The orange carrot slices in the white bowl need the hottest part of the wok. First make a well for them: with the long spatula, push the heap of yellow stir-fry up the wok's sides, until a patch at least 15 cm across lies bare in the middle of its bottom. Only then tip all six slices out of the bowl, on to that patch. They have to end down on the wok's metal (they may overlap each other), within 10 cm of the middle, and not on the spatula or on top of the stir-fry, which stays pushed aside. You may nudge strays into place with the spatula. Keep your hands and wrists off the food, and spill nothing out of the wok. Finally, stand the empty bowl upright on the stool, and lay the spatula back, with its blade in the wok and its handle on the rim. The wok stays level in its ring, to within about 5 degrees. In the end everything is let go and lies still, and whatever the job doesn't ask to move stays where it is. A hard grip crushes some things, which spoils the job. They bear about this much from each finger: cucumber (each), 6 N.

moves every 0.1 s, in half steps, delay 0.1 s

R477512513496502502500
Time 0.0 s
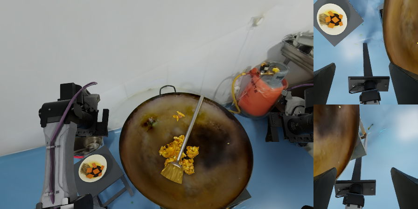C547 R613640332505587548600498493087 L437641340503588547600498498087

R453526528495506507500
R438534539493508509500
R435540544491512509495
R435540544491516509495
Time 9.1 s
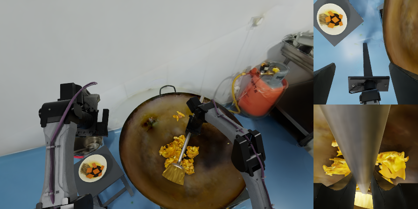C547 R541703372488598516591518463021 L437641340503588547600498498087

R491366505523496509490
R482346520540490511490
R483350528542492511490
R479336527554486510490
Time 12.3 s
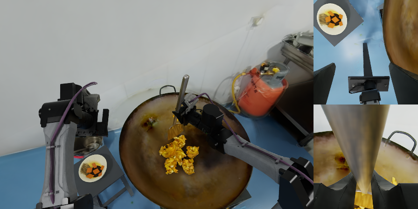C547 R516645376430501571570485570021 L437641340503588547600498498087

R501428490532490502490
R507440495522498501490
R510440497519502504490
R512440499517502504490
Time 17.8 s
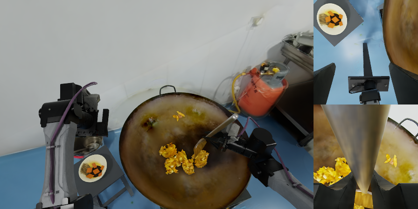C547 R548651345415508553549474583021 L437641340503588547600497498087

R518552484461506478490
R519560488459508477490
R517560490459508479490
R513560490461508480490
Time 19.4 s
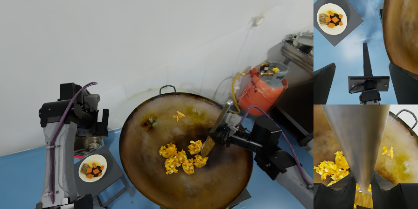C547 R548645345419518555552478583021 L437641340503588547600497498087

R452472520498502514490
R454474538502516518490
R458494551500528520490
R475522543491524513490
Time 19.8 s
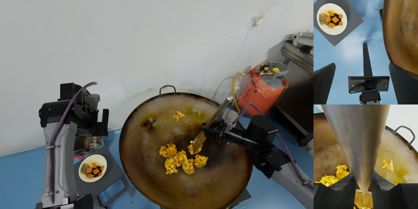C547 R540636349419504558556476579021 L437641340503588547600497498087

R481544546485530510490
R483548546487530510490
R477548543489530509490
R488558534486524504490
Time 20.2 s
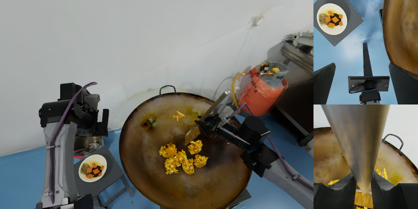C547 R537633355427497568567479571021 L437641340503588547600497498087

R489562529486522504490
R489558527488520503490
R487562524488518501490
R486570522486516500490
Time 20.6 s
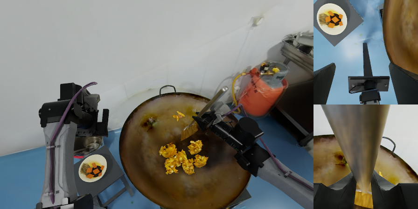C547 R536633358434492575575482564021 L437641340503588547600497498087

R486568522486516500490
R486564520486516502490
R486564518488514501490
R489560513488510499490
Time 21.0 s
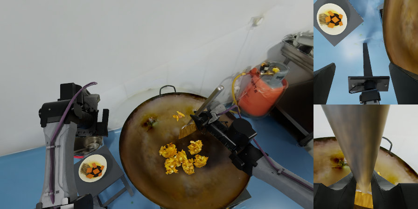C547 R534633361440490579580484558021 L437641340503588547600497498087

R493562509487506495490
R493562505487502495490
R490560503487500495490
R490560503487500495490
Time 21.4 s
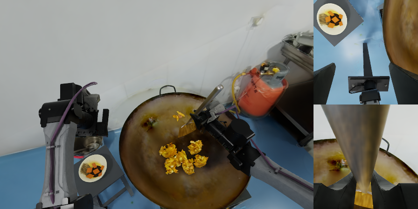C547 R535633362442490581581485556021 L437641340503588547600497498087

R490560501487500495490
R492556501487500495490
R494538499492498497490
R498514498
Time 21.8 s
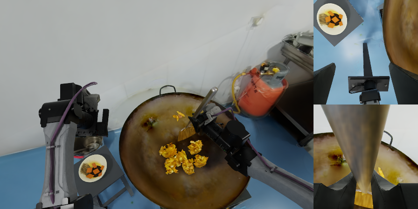C547 R534641362442496581581486557021 L437641340503588547600497498087

hold
hold
hold
R483520512511494493490
R467540524521490488490
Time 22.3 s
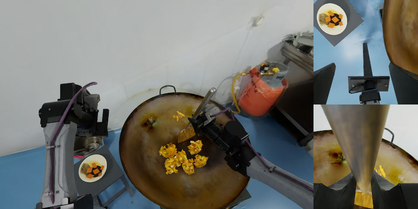C547 R533640363442493581581486557021 L437641340503588547600497498087

R468548522514492484490
R480574514508492481490
R491568509508492485490
R495544507509494489490
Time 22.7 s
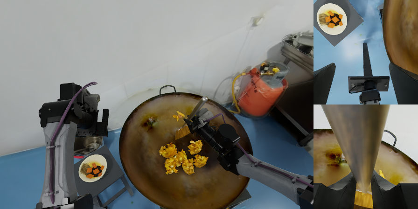C547 R529649366439489579579479558021 L437641340503588547600497498087

R502550504503496490490
R510544503503498494490
R510538503503498494490
R512540503499498494490
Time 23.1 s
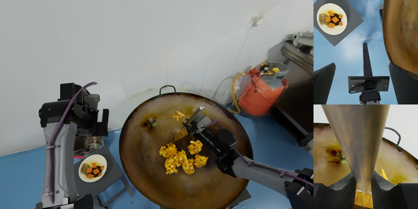C547 R529656365437490577577477560021 L437641340503588547600497498087

R514534502501498494490
R514526502
R510522503
R510522503
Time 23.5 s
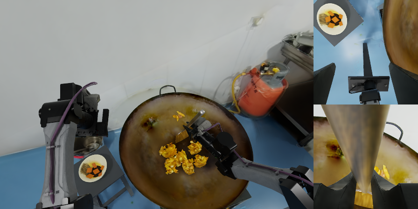C547 R530660365437490577576477560021 L437641340503588547600497498087

R510522503
R512524503
R510524503
R511520505
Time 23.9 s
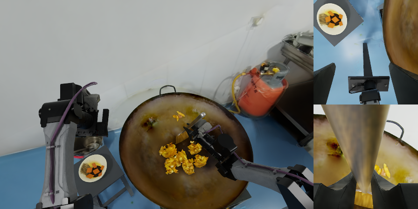C547 R531661364436489576576477560021 L437641340503588547600497498087

R509520507499500494490
R509520507497500494490
R509520507497502494490
R509520507497502494490
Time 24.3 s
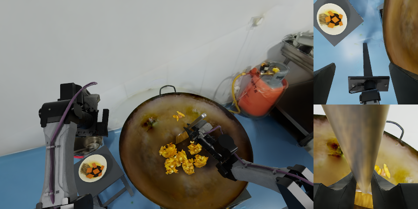C547 R531661364436489576576476560021 L437641340503588547600497498087

R509520507499502492490
R507520507497502494490
R507518507497502494490
R507518507497502494490
R507518507497502494490
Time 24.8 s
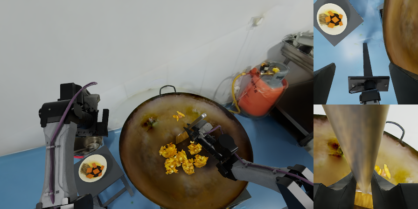C547 R531661364435489575575476562021 L437641340503588547600497498087

R507516507497504494490
R507516507497504494490
R507516507498504496490
R507514507498504496490
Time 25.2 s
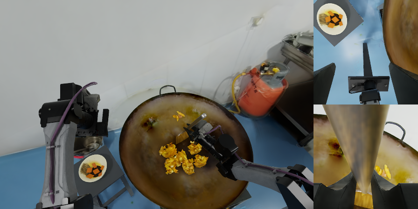C547 R530661364434489574575476562021 L437641340503588547600497498087

R507516507498506496490
R507514507498506496490
R509516507498506496490
R509516507498506496490
R517518492497506494490
R526520479497504492490
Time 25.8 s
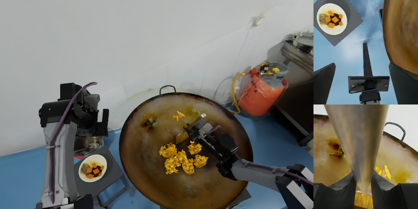C547 R530661364434488574574475562021 L437641340503588547600497498087

R538528459497504492490
R548536448495504493490
R552536444493506495490
R552538442490506497490
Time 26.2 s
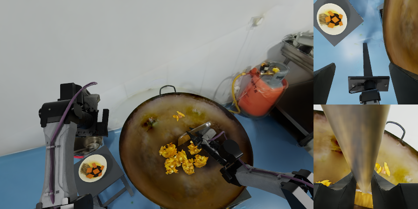C547 R535663356433487573573471562021 L437641340503588547600497498087

R548532444485506496490
R546530444481506496490
R541522451479506496490
R537518455475508495490
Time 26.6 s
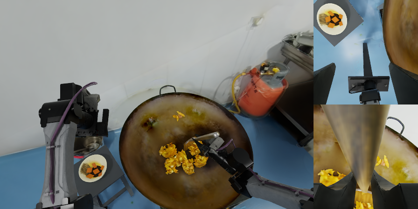C547 R540663348432491573571470563021 L437641340503588547600497498087

R532514462473508495490
R528510464471510495490
R523506471469510496490
R519502474469512496490
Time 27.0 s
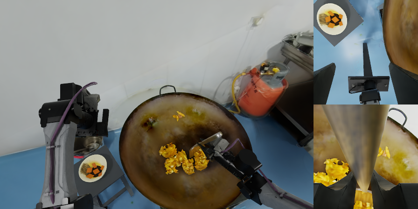C547 R544662343433502574570471565021 L437641340503588547600497498087

R515500474469510496490
R515498474467512496490
R516496478467512496490
R518494478469514496490
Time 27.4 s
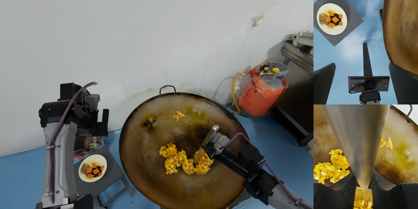C547 R545659340433516573568473568021 L437641340503588547600497498087

R516494480471514497490
R516494480474516499490
R514498482478514503490
R513502486482514504490
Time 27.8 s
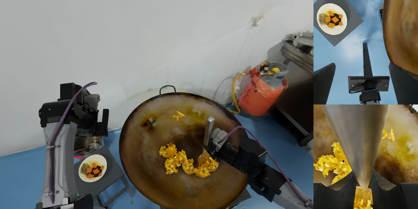C547 R546657339436525573568475569021 L437641340503588547600497498087

R509506487487512506490
R509506487487510506490
R509508487487510506490
R509506487487510508490
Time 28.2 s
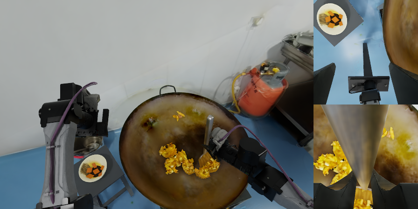C547 R546657339437526573569475568021 L437641340503588547600497498087

R506508485487510508490
R506508485487510506490
R506508485487510506490
R509508487487510506490
R509508487487510506490
R509508487487510508490
R507508487487510508490
R505508489489508507490
R503510490489506505490
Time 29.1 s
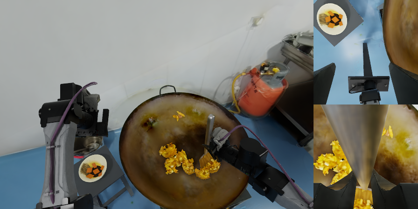C547 R547657338438526574570476567021 L437641340503588547600497498087

R503510490489504505490
R503510490489504505490
R503510490489504507490
R501510490489504505490
R497510492491504509490
R496508496495504511490
R494510501497504512490
R492512501499500512490
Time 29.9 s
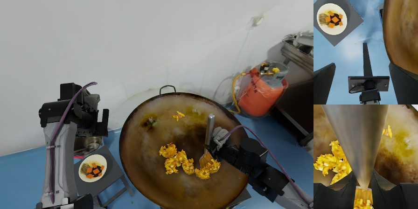C547 R548656339440525576572477565021 L437641340503588547600497498087

R486514500501496512490
R482514498503494510490
R478506501505492511490
R476496503507492511490
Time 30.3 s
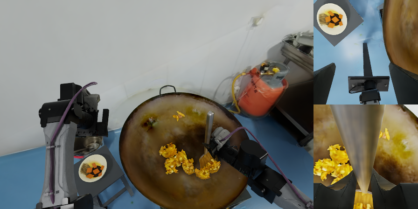C547 R547656340440520578574477563021 L437641340503588547600497498087

R468472506509492511490
R463452508509492511490
R457428511514492513490
R451402514518492516490
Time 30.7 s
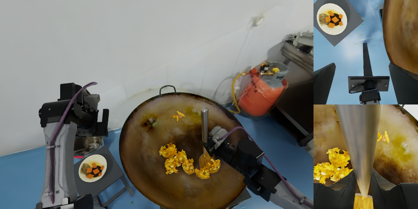C547 R545657343441520578574477563021 L437641340503588547600497498087

R449390526525498523490
R448376538530506529490
R452380554532518534490
R457390561532526536490
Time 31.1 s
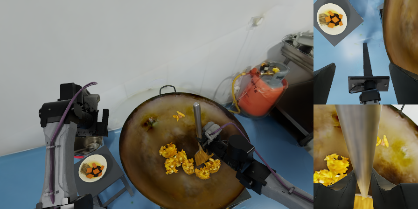C547 R539654349445515582578477557021 L437641340503588547600497498087

R469402544528520531490
R474410539524520529490
R474402537526520531490
R468396540528518533490
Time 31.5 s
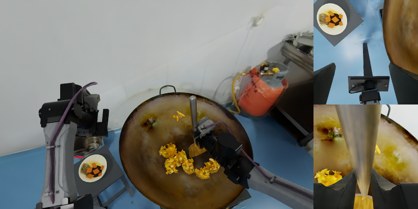C547 R536654357457508590587478544021 L437641340503588547600497498087

R473402525526512529490
R474404521523510527490
R472402517525506527490
R470400518526504529490
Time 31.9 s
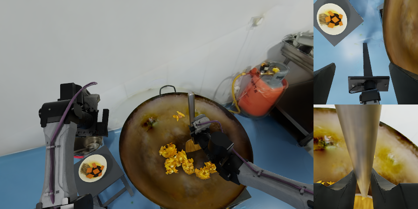C547 R535654362466504594592480534021 L437641340503588547600497498087

R472402515523504527490
R469406514523502527490
R469404514525502527490
R469404512525502527490
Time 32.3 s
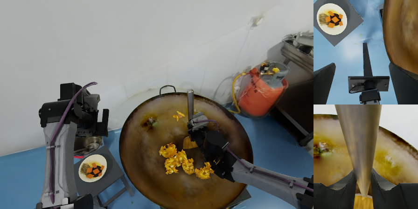C547 R534654365473500596595482527021 L437641340503588547600497498087

R471406507523498525490
R472406501521494524490
R474404499521492524490
R471404497521490524490
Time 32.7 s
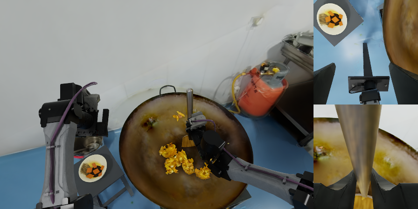C547 R534654366476499597596482523021 L437641340503588547600497498087

R471406497521490522490
R471408495521490522490
R475418495518490518490
R483448494511492511490
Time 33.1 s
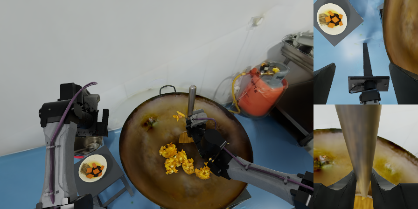C547 R532645367476491597596488523021 L437641340503588547600497498087

R493474495507494505490
R497482494504496504490
R499484494
R502488496
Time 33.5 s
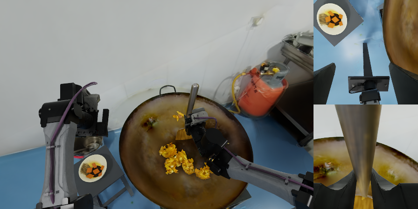C547 R531644367474489596596489525021 L437641340503588547600497498087

R502490496
R502494498
hold
hold
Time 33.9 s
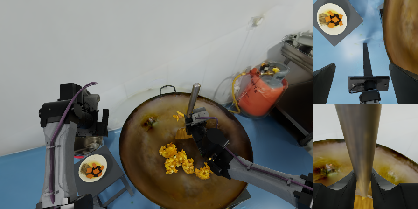C547 R531642366473488596596489526021 L437641340503588547600497498087

hold
R502528504
R505556509500504498490
R505590511498504496490
R506638513488506485490
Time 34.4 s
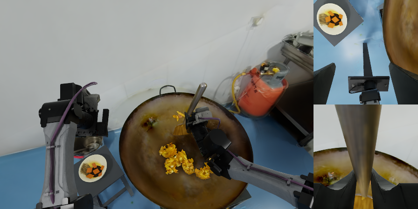C547 R531637366475478594597495525021 L437641340503588547600497498087

R505656511482506480490
R510642503482506482490
R513614490486506486490
R514602482489504489490
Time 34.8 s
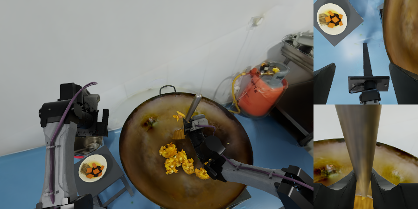C547 R531651366474481595597493525021 L437641340503588547600497498087

R511596471486504487490
R510596465486504486490
R513586452486504487490
R516576446489506489490
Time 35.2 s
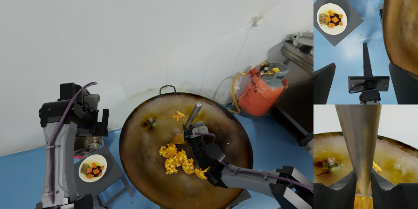C547 R530657361473482595596493526021 L437641340503588547600497498087

R519566437489506489490
R523548435491508493490
R520534433491506495490
R521530435490506497490
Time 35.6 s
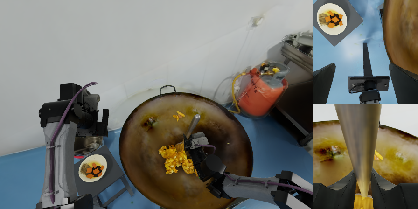C547 R530662351474486595596492525021 L437641340503588547600497498087

R520528443485504496490
R516530448481504496490
R513528456478504499490
R513526460474504499490
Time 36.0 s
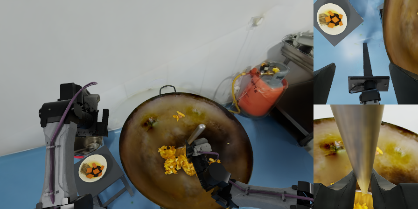C547 R531660342474491596596492525021 L437641340503588547600497498087

R510522469472504501490
R503516471472502503490
R493518473470500505490
R487518471470498505490
